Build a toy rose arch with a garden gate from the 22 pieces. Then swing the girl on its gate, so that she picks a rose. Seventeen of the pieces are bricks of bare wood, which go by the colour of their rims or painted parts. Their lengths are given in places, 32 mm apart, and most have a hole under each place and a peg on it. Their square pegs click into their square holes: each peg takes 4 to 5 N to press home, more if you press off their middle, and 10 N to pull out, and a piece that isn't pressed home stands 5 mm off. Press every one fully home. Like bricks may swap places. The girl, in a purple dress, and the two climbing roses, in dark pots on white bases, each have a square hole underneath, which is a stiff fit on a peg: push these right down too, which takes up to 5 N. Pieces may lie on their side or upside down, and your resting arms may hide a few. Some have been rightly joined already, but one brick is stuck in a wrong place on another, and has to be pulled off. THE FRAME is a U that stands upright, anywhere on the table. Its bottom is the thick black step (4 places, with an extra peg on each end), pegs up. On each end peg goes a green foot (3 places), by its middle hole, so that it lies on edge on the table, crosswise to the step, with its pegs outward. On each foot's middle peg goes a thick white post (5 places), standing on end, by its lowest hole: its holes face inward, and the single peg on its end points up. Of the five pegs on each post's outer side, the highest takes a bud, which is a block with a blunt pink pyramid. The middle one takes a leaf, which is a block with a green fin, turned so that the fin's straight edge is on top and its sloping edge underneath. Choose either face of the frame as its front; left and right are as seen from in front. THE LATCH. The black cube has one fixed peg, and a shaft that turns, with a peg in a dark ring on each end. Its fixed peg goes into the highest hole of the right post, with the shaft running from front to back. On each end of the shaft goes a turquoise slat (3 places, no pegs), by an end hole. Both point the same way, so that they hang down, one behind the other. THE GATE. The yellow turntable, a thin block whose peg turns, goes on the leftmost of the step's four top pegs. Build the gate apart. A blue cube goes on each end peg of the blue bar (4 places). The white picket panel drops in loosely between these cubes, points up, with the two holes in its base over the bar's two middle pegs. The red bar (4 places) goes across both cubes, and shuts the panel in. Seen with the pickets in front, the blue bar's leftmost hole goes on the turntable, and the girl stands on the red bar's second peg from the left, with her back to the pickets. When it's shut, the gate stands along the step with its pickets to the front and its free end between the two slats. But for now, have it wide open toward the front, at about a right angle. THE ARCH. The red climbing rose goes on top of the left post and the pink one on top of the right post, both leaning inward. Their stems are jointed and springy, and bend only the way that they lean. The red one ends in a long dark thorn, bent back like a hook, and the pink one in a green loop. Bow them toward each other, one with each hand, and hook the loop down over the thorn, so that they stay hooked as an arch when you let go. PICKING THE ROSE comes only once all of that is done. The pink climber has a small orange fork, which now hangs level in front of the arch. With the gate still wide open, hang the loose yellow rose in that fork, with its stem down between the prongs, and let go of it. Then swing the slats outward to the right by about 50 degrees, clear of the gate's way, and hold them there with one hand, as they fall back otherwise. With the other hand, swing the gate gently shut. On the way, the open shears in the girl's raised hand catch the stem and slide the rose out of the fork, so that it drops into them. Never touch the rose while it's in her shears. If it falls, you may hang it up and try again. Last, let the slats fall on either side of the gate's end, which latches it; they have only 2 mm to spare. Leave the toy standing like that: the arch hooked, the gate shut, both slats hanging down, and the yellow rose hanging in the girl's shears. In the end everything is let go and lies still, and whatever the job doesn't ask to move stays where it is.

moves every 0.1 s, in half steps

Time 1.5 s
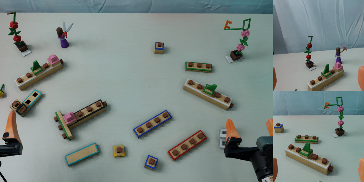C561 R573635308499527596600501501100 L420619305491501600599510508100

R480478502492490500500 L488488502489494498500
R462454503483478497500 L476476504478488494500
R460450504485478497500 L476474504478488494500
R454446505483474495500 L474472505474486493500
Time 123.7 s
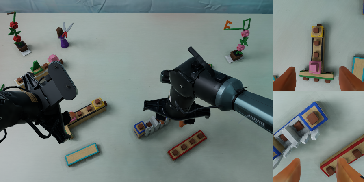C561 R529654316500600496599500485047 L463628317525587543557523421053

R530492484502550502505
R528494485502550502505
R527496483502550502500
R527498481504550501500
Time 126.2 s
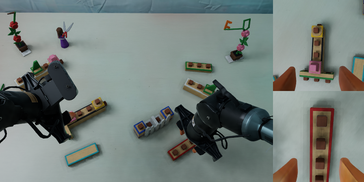C561 R543665306497600500555502417053 L463628317525587543557523421053

R501516496
R501528496
R502526498498502498500
R498524500
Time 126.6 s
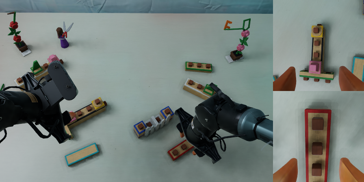C561 R544669306499600499555500416053 L463628317525587543557523421053

R498520502
R498516500
R496514501
R496514501
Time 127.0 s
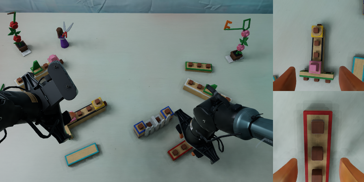C561 R544672306499600499554499416053 L463628317525587543557523421053

R498516500
R498512500
R498510500
R498508500
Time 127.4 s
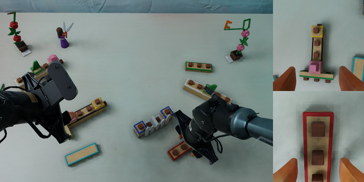C561 R544674306499600499554500416053 L463628317525587543557523421053

R498508500
R498508498
R498506498500498502485
R498504498500498502485
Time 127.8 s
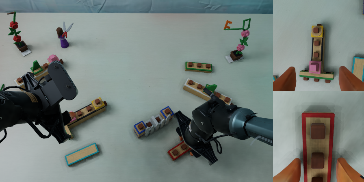C561 R544675306499600499554500416042 L463628317525587543557523421053

R498502500500500502493
hold
hold
hold
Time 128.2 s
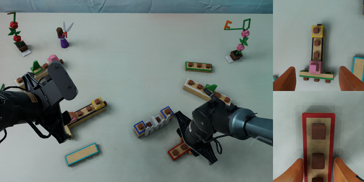C561 R544675306499600499554500416038 L463628317525587543557523421053

R498500498500498500462
R498500498500498500462
R498500498500500500470
R498500498500500500470
R498500498500500500470
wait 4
R498480500 L515510493492492489500
R500460500 L530520486482486479500
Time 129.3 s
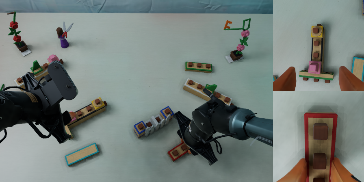C561 R544674306499600499555500416031 L464628317526587542558521421053

R490436510 L537526483474480472500
R480418522503500504490 L541532480470478471500
R480428524 L532528486475482476500
R471434532505502503490 L528524487476482480511
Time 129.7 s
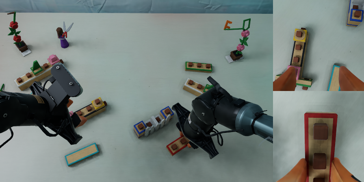C561 R542665308498600499555500416031 L469631314534587534567503425056

R460438538507502503490 L528522489478482480511
R452436546507502505490 L528524489476480480505
R446442549505502503490 L528524489476480480510
R446448549504502501490 L528522489474480479510
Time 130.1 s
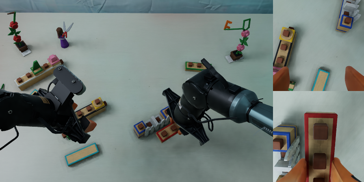C561 R533656316495600503555505416031 L473633312541587528573488432070

R445454545 L529520490476480480505
R441460544 L529520490474478479509
R439464544502502500490 L531520490471476477509
R452472538 L525518491476480482505
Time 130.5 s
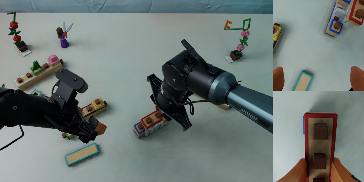C561 R522651323494600503554506416031 L477635311548585522577472442081

R468492522499504496490 L527518493474476481509
R478510512497502493490 L529518494469474477509
R489522508497502493490 L533518494465470476511
R497524507 L533516494465468474508
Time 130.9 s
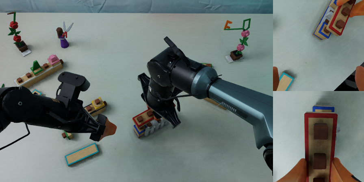C561 R518654323497600500554502416031 L482637310555582517579456458095

R501512508 L532516496465468474506
R502502510 L532514498465468476500
R504498509 L531514500463468477500
R503496507 L529512503463466477500
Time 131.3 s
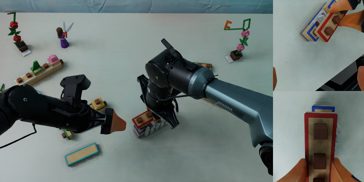C561 R517655324498600500553501415031 L486639309563577513577440480099

R505496507 L525512503463466477500
R505496507 L523512506463466478500
R505496507 L522512508463466478500
R505496507 L522512510463466478500
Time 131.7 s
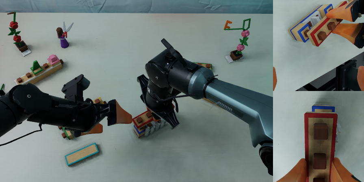C561 R517655324498600500553501415031 L490640310570571511571430505099

R505496507 L520512510464464480500
R503496507 L519512513464464480500
R503496506 L517512515464466480500
R501496504 L515514515464466480500
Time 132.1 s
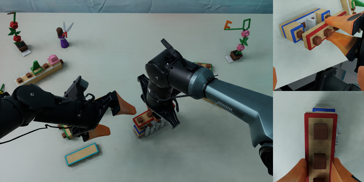C561 R518655324499600501554501416031 L493641312575565513560426530099

R501496504 L511514516466468482500
R501496504 L509514515468468484500
R501496504 L507512513473474487500
R501496504 L505512513473476487500
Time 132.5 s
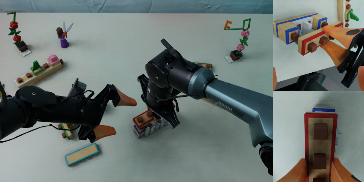C561 R518655324499600501554501416031 L495642314578561517547426549099

R501496504 L505514513473476487500
R501498504 L504514511473476489500
L501514508480484494500
L501512504487490496500
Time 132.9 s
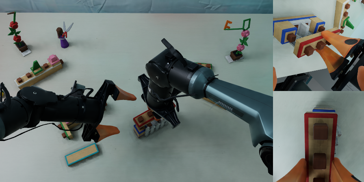C561 R518655324499600501553501415031 L495642316579558519538430560099

L500512500491496498500
L498510498494496499500
L498510498494498499500
L498510498
L499510496
L499510496
L499510496
L499510496
L499510496
L499510496
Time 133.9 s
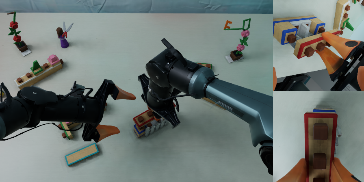C561 R518655324499600501553501415031 L495643316579558519537430562099

L499508496
L501504496
hold
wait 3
R500498498
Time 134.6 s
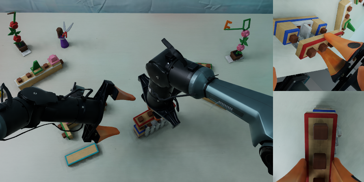C561 R518655324499600501553501415031 L495644316579559518536431563099

R500498498498502502490
R500504498
R500510498
R497512496
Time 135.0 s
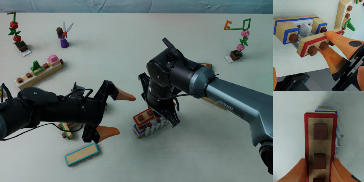C561 R518655325498600502553503415031 L495644316579559518536431563099

R499518492
R502522489
R502522489
R502518489
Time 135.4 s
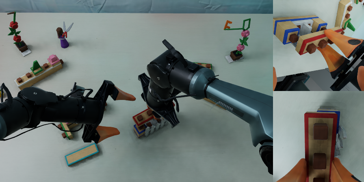C561 R518656326497600503553504415031 L495644316579559518536431563099

R502516489
R504516489
R504514489
R504514489
R504514489495500497490
R504514489
R504514489495502497490
R502514489495500497490
R502514489
R504514489
R504514487495500497490
R504514489
R502514489
R502514489
R502514489
R502514489
R502514489
R502514489
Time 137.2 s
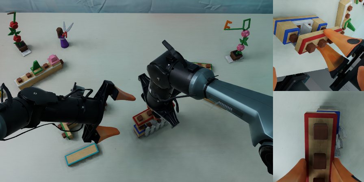C561 R518657325497600502553504415031 L495644316579559518536431563099

R502512489
R501508494
R499504496
hold
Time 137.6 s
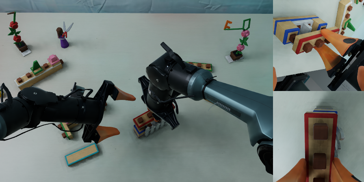C561 R518658325498600501553502415031 L495644316579559518536431563099

hold
R501504494
R502510489
R502510491
R501506494
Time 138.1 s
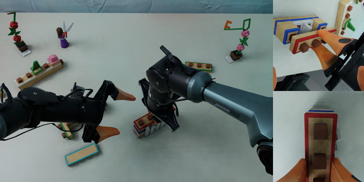C561 R519659323499600501553501415031 L495644316579559518536431563099

R500504498
R500504500
R498504498
R495504497
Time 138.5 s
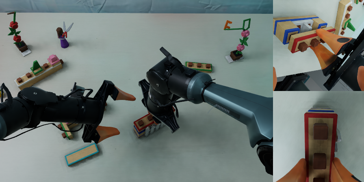C561 R519660323498600501553502415031 L495644316579559518536431563099

R499504494
R503504495
R506504499
R508504500
R504504501
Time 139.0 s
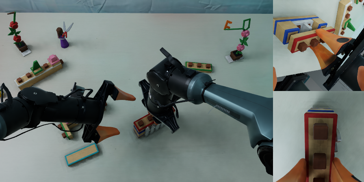C561 R519660323498600501553502415031 L495644316579559518536431563099

R501504504
R497502505
R494500503
R496498503
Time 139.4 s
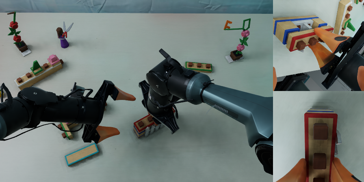C561 R519661323498600501553502415031 L495644316579559518536431563099

R498498500
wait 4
R500500500
R500504500
R498508500
R498510500
R502516498498500498490
R505520495495500497490
R507526493493500497490
R508532490493502495490
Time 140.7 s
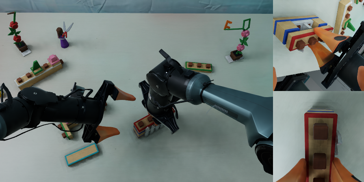C561 R519662323498600501553502415031 L495644316579559518536431563099

R512536488491502494490
R515540485490500492490
R517544483488500490490
R519546480486502488490
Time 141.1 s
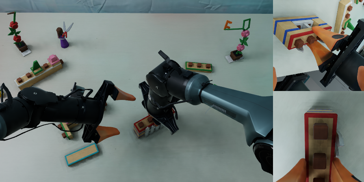C561 R519663323499600501553501415031 L495644316579559518536431563099

R519544480488502490490
R517542481488502490490
R517542481488500490490
R519542480488500490490
R512530488491500494490
R507516493495502497490
R502506498498502498490
R498494502500500502490
R498496502
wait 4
R500478500 L485486507513504506500
R500458502 L470472512525510512500
R494440501502490502490 L456462514534514516500
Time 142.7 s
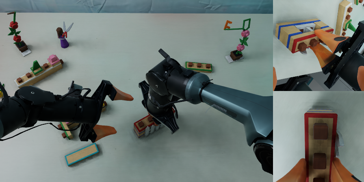C561 R519661323499600500553501415031 L492643316577560519541430558099

R490426500505482503490 L450450518540516519500
R487440494505468503490 L446450518541516521500
R486456488502458502490 L443452519539514523500
R487470484502452500490 L438456518538512527500
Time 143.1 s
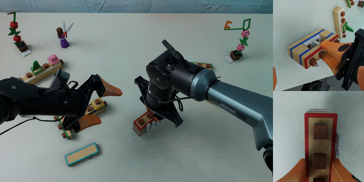C561 R517654323498600501567502426031 L484636319572565525553425540099

R484476483502450500490 L434456519538510529500
R484476483502450502490 L430458517538508529500
R485478485502452502490 L428458518537506532500
R485480485504452501490 L424458517535504534500
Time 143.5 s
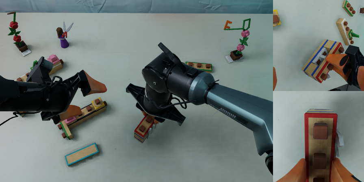C561 R515652320498600500585502447031 L473631322563570533566429525099

R487480484504452501490 L422458517535504536500
R486482482502450502490 L417458516533500536500
R486484482502450502490 L415458514531498537500
R488486480502450500490 L441466511523498524500
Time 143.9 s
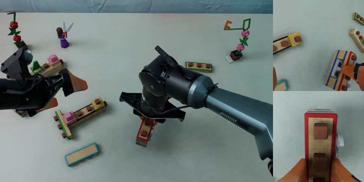C561 R512651317497600501596503472031 L460626324550576543579440514099

R490488480502450500490 L469476508515500513500
R492488477502450500490 L487482507509500506500
R494490477502452500490 L493482505509500504500
R494492477502452500490 L493482507511500502500
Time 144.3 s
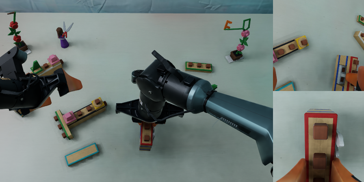C561 R510651314498600500600502500031 L458625324547577544581443513099

R492492479502452500490 L495482507509500502500
R492492479502450500490 L495482507509500502500
R492492479502450500490 L497482505509500502500
R492494479502450500490 L497482505509500502500
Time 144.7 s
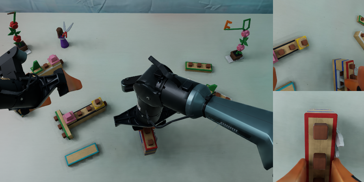C561 R509651311499600500596501527031 L458625324547577544581443513099

R492494479502452500490 L495482507508500500500
R492494479502452500490 L495482507508500500500
R492496479502450502490 L497482505508500500500
R492496479502450502490 L497482507508500500500
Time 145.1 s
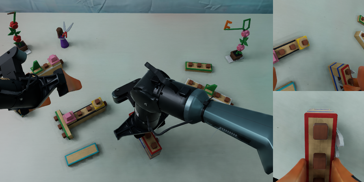C561 R508652307500600499585500552031 L458625324547577544581443513099

R492496479502450502490 L497482507508500500500
R490496481502452502490 L497482507508500500500
R488498482502452502490 L497482507508500500500
R488498482503452504490 L497482507508500500500
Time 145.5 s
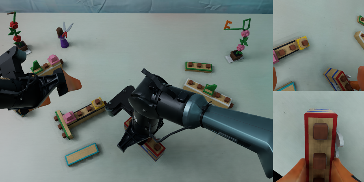C561 R508653304501600498568500574031 L458625324547576544581443513099

R488500482503450504490 L499484504508500500500
R490502481503450504490 L499488504506500501500
R490502481503450504490 L499492504
R490506480503452504490 L499494504
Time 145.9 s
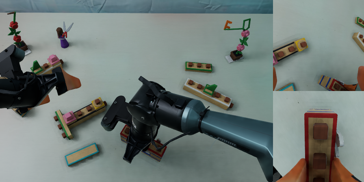C561 R507655300502600499545500589031 L458623324547576546581443512099

R490510480503452504490 L498496502
R491516485503462504490
R492518489501474504490
R493518493501484504490
